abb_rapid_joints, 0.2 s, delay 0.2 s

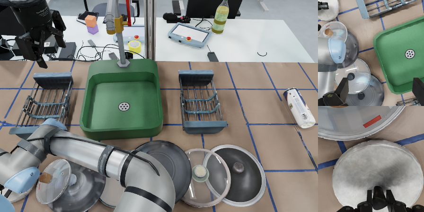R joints 155 -26 38 -117 -89 172, 273 534 54, 9 25 -96, -96 29 -1, 22. L joints -86 -88 -71 -110 90 -69, 471 272 480, 0 0 -100, 96 -29 0, 87. Camera -11 -5 869, 62 -4 -79, -2 -100 3
T_ROB_R: MoveAbsJ [155.0,-25.7,37.7,-117.3,-89.2,171.9], vmax, fine, tool0;
T_ROB_R: g_MoveTo 22.4;
T_ROB_L: MoveAbsJ [-85.5,-88.4,-70.5,-110.4,90.1,-69.4], vmax, fine, tool0;
T_ROB_L: g_MoveTo 87.5;

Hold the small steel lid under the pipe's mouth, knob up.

T_ROB_R: MoveAbsJ [155.0,-26.9,36.8,-115.3,-89.2,172.0], vmax, fine, tool0;
T_ROB_R: g_MoveTo 0.3;
